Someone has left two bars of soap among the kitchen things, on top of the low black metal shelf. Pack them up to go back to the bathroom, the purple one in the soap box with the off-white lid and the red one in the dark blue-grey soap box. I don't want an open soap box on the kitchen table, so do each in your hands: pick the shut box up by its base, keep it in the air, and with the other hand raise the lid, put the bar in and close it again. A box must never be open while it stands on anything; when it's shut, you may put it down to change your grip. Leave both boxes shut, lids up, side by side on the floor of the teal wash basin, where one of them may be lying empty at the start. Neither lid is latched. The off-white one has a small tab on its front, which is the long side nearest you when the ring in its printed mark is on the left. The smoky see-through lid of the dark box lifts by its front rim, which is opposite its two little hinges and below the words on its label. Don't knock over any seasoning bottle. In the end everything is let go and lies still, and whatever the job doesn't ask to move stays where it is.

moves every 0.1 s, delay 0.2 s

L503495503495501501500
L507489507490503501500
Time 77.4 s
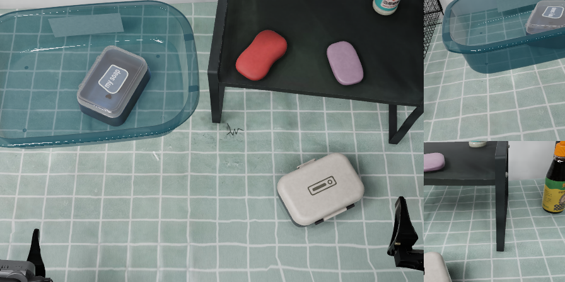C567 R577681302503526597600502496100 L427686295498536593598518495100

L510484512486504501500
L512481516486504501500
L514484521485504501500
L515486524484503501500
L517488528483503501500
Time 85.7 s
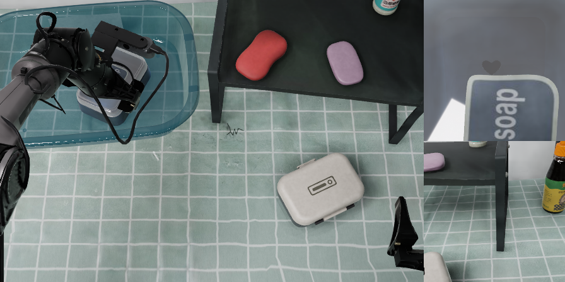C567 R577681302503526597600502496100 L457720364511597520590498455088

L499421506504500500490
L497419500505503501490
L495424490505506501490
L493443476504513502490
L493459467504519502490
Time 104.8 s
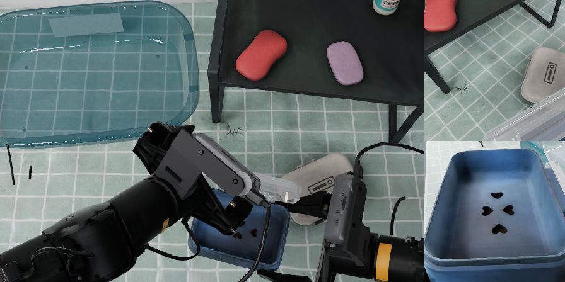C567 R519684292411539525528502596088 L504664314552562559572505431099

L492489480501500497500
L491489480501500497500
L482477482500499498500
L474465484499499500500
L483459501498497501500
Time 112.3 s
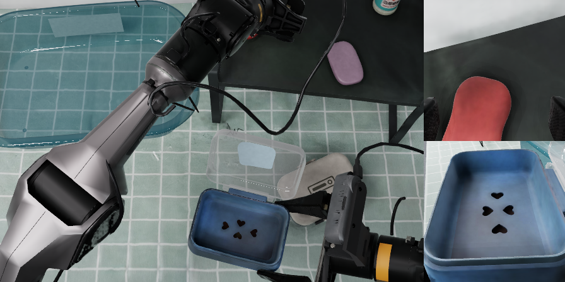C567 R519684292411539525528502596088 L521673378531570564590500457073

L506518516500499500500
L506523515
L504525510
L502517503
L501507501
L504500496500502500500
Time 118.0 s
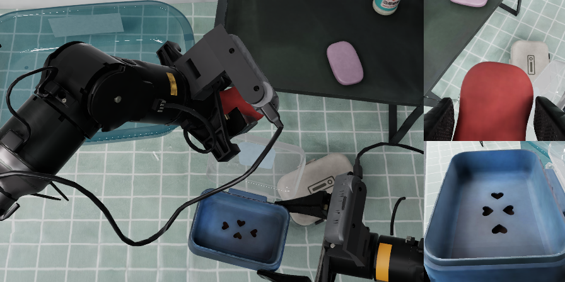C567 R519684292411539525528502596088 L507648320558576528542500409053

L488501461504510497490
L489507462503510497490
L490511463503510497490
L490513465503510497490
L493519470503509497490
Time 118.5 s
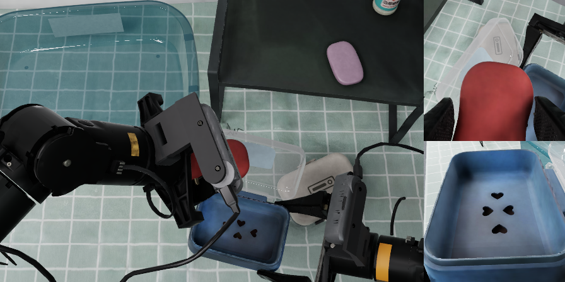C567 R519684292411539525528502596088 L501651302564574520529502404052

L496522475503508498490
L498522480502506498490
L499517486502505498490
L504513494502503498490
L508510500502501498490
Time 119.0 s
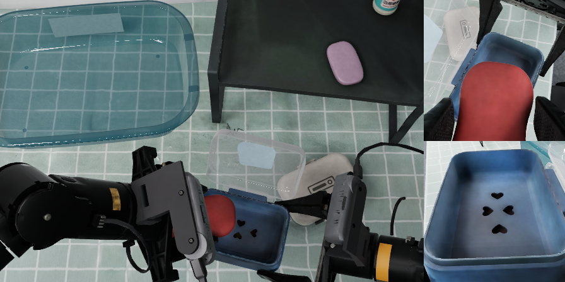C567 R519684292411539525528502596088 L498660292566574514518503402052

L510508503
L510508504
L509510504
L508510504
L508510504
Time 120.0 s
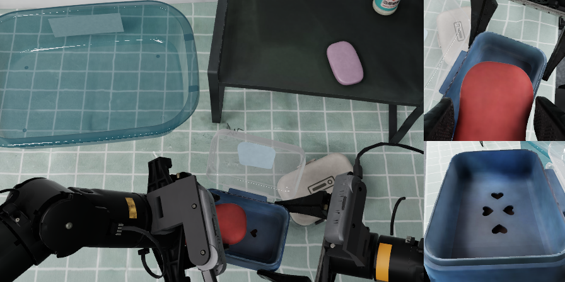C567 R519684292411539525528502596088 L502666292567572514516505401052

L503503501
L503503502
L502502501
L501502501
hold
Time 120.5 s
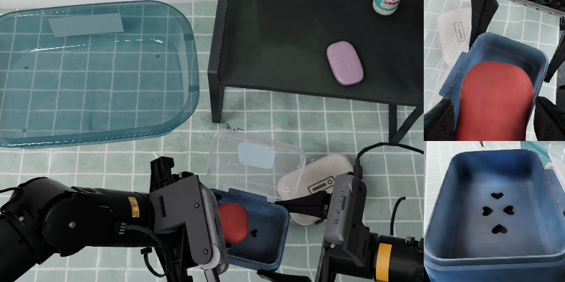C567 R519684292411539525528502596088 L503667292568572514516504401052

hold
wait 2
L508505502
L516510504
L521513506
L521511507
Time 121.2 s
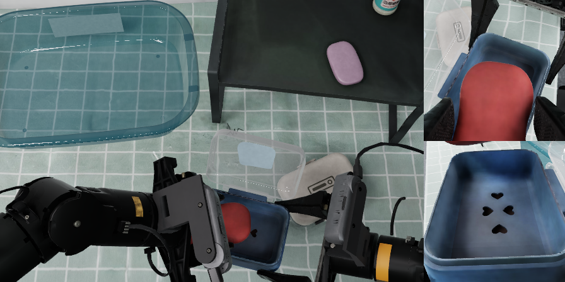C567 R519684292411539525528502596088 L504668293567573514516504401052

L517506506
L512504505
L508504503
L505505502
L503507501
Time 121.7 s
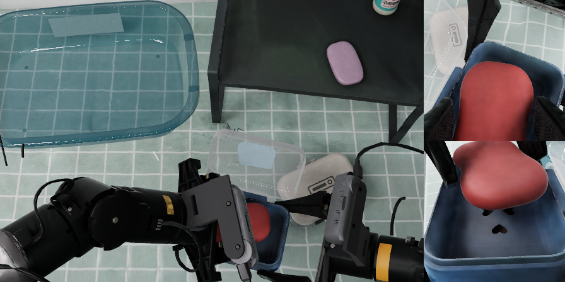C567 R519684292411539525528502596088 L511674295567573514517503401052

L502505501
L501505500
L500506500
L500508500
L500505500
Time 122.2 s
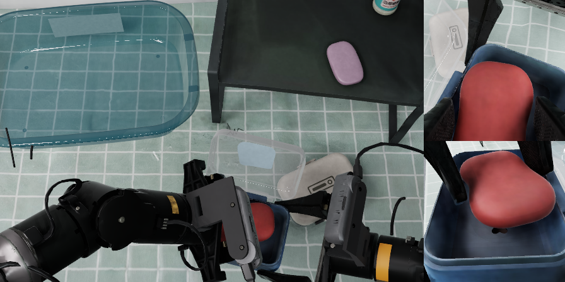C567 R519684292411539525528502596088 L512677295567572514517504401052

L500502500
hold
hold
L500500500500500500514
L500500500500500500505
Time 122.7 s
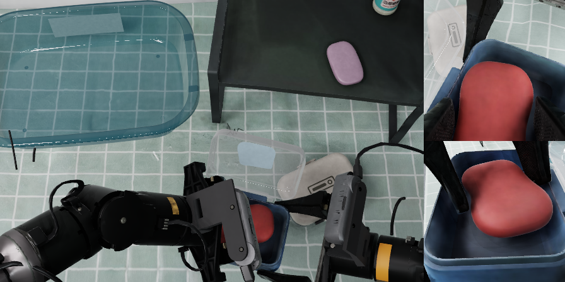C567 R519684292411539525528502596088 L512678295568572514516504401052

hold
hold
hold
hold
hold
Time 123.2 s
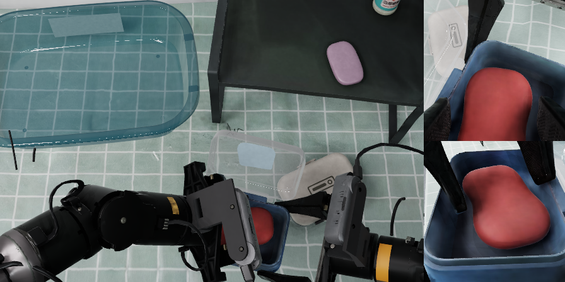C567 R519684292411539525527502596088 L512678295568572514517504401057

L499489500
L498478500
L494461498
L490448497
L490446504501502501500
L491449513501502502500
L495461522502504503500
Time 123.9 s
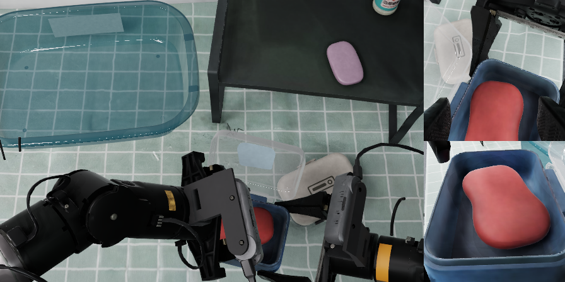C567 R519684292411539525527502596088 L511664295568572513515504401057

L497476525501505503500
L499489524501505504500
L499496517501504504500
L500498513500504503500
L500499512499504502500
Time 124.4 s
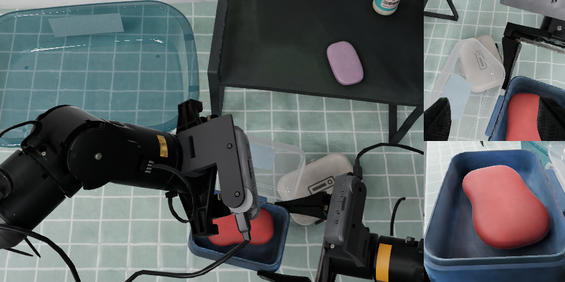C567 R519684292411539525527502596088 L510653304567573513510508401057

L499501513499503502500
L500501510499503501500
L500501509
L500500509499503501500
L500500509499503501500
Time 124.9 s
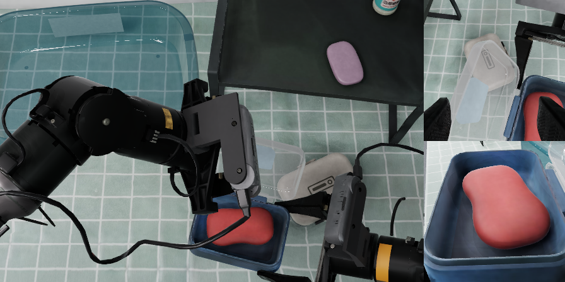C567 R519684292411539525527502596088 L511653309566574510506508400057

L500500507
L499500504
L499499502
L498499501
hold
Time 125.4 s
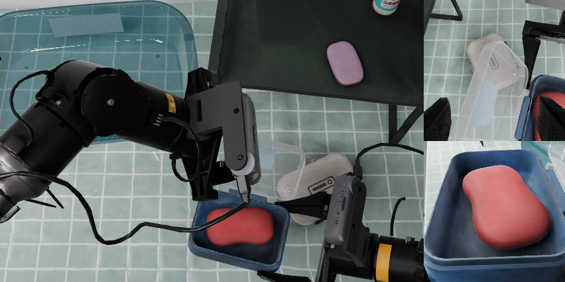C567 R519684292411539525527502596088 L511653312566575508503508400057

hold
L502502513
L507504526500499500500
L507515522
L505525510
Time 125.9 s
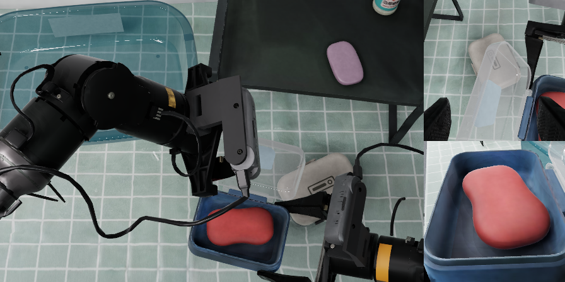C567 R519684292411539525527502596088 L512654315566575508503507400057

L503526502
L503524501
L499512489
L496501478
L493495470
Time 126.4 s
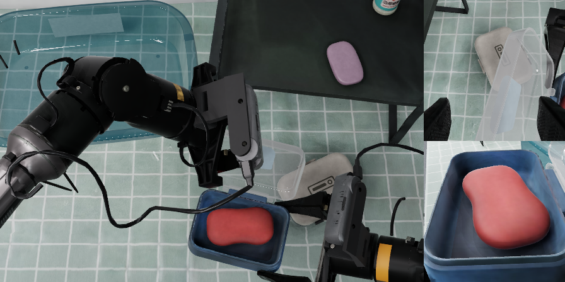C567 R519684292411539525527502596088 L513662317565575508504507400057

L491492467
L490499465
L489507464
L489512467
L490513471
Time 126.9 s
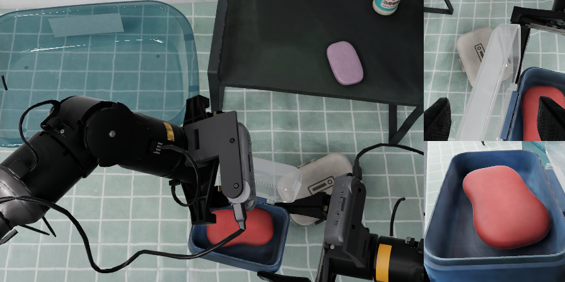C567 R519684291411539524527502596088 L510662304566575507503506400057

L491516476
L491519478
R495508502499497498490 L481505485
R491516502498494496490 L472489490
R490518503499494496490 L471479494
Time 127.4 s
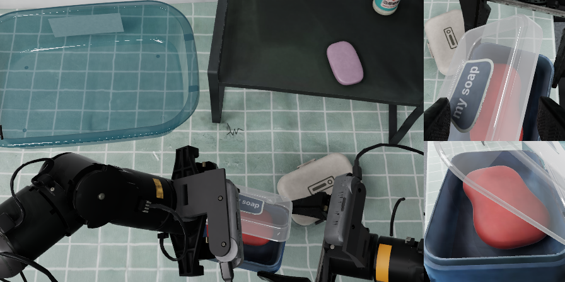C567 R519684292411539524527501596088 L506669293565576507503506400057

R486520505498493496490 L466493497500503504500
R481520506499492498490 L462509498497506510500
R485515505499493498490 L470512498498506509500
R484512504500494500490 L474517500498505509500
R482510503500493501490 L478520503498504509500
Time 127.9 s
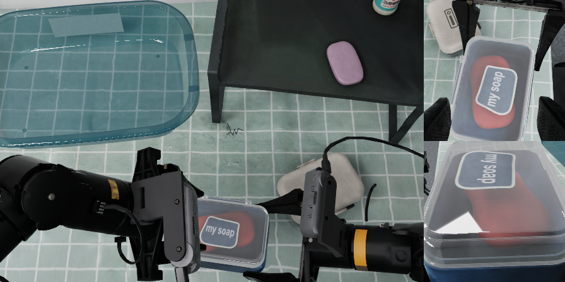C567 R512692293411543513516504599088 L493667292562579504501505400057

R481510502500493502490 L479522505498504509500
R484506501500494502490 L482520504497503509500
R490502499500496502490 L485519502497503508500
R494500498 L487517502497502506500
R497499497 L489515502498502505500
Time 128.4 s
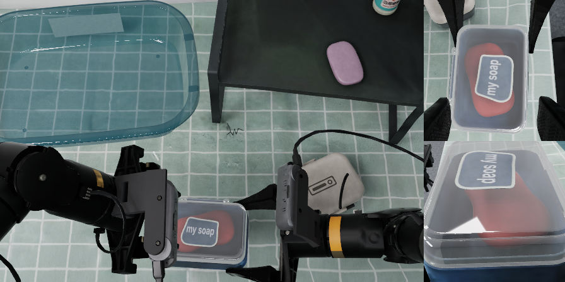C567 R507696295410543507510504599088 L488672294556583501497504400057

R498499497 L490514501498502505500
R498498497 L491514500498502505500
R498498497 L491514500498502505500
R499499497 L490513500497502505500
R499500498 L491512499498502504500
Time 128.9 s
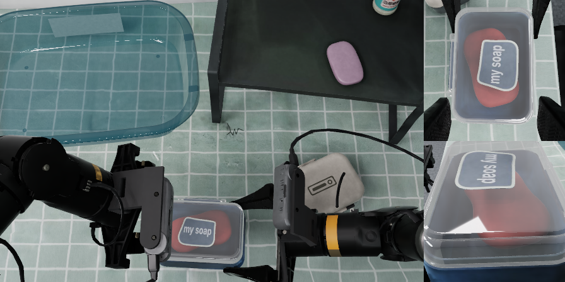C567 R506696295410543506509504600088 L485676296552586499495502400057

L493509498498501503500
L495507498499501503500
L495506498
L496505498
L496505498
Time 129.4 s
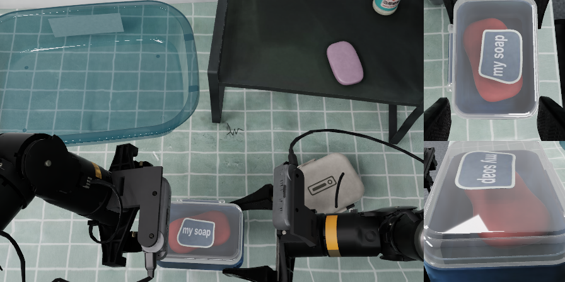C567 R506696295409542506508504600088 L484677296550587497493501400057

L496505498
L497504498
L498503498
L499502498
hold
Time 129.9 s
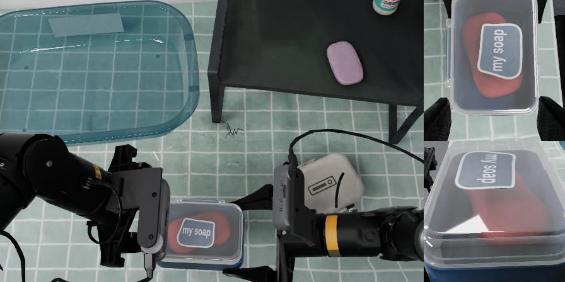C567 R506696295409542506508504600088 L483678296549587497493500400057

hold
hold
hold
L500500500500500500540
L500499500500500500540
L500499500500500500528
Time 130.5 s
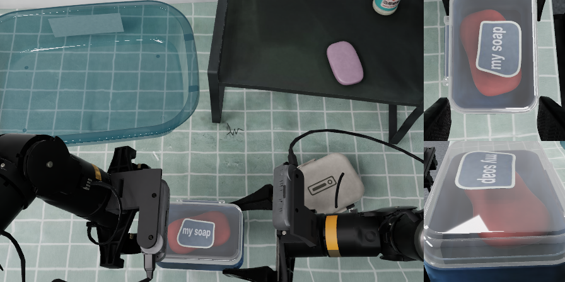C567 R506696294409542506508504600088 L483679296548588496493500400072

L500500500500500500509
hold
hold
hold
hold
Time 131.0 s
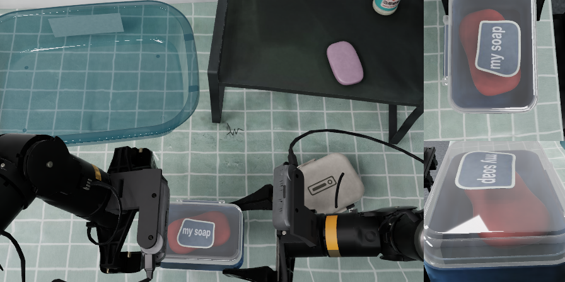C567 R506696294409542506508504600088 L482679296548588496493499400100

L505513501499500498500
L511527500497500496500
L510524500498501496500
L514522503500500496500
L515520502501500497500
L516521501
L514519502
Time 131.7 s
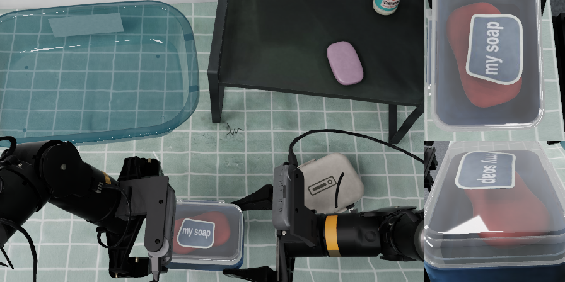C567 R506696294409542506508504600088 L485689294550586491492495400100

L512514502
L510511502
L508509502
L508508501
L507508501
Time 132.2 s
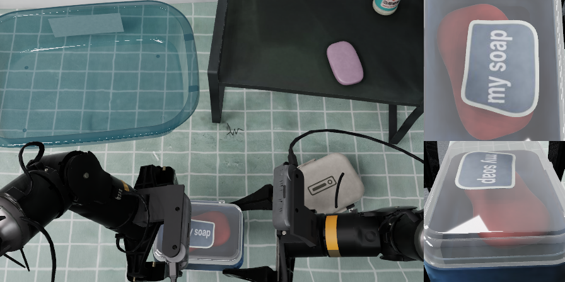C567 R506696294409542506508504600088 L489695295550586492493496400100

L507508501
L507508501
L506505501
L504502502
L503501502
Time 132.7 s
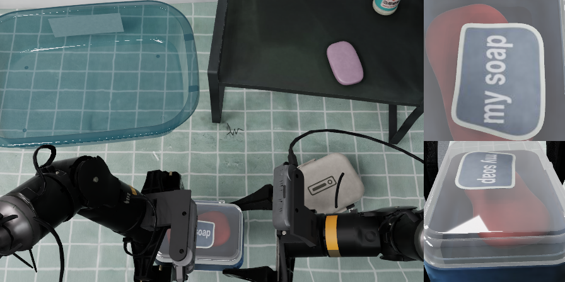C567 R506696294409542506508504600088 L491698294550586492492495400100

L503500501
L503500501
L503500501
L502500501
hold
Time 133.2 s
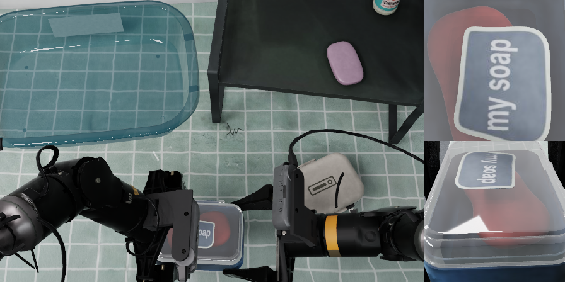C567 R506696294409542506508504600088 L492698294551586492492496400100

hold
hold
hold
hold
hold
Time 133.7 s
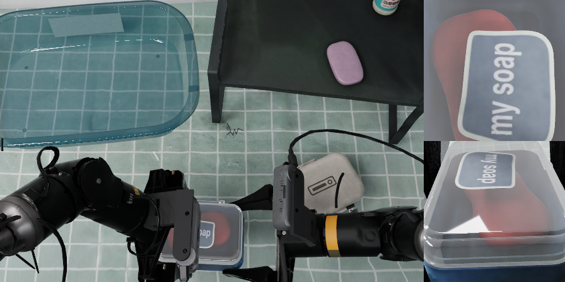C567 R506696294409542506508504600088 L492698295551586494493497400100

L500500500500500500460
L500500500500500500460
L500500500500500500460
L500500500500500500460
L500500500500500500460
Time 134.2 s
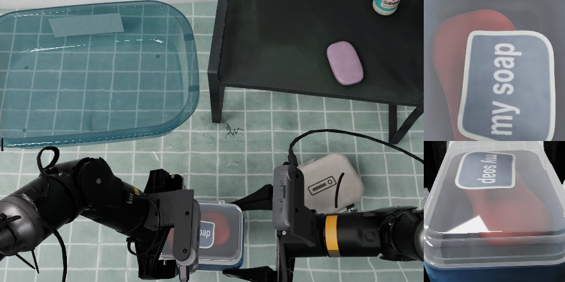C567 R506696294409542506508504600088 L492698295551586494493497400088

hold
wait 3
R500500500500500500514
R500500500500500500513
R500500500500500500510
R501502500
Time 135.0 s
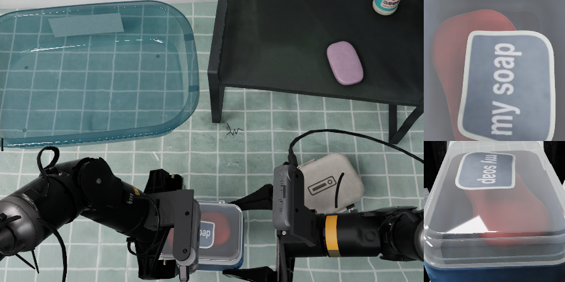C567 R505695294409541505508504600098 L492699295551586493493496400088

R502503500 L501498502
R502503500 L501498501
R512498499 L501498501
R522494498 L501498501
R529490496 L496496514501492501490
R531489493 L490493527501484502490
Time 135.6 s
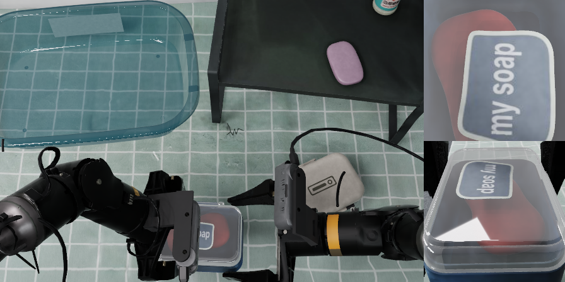C567 R507694295409541506508503600099 L492699294551586493493496400088

R522495503495507499500 L486491538502478503490
R512502514491515498500 L484489543502476503490
R507506524489521497500 L483488543502475503490
R508509531489524495500 L482488543502475503490
R509510533489525495500 L480489542502475503490
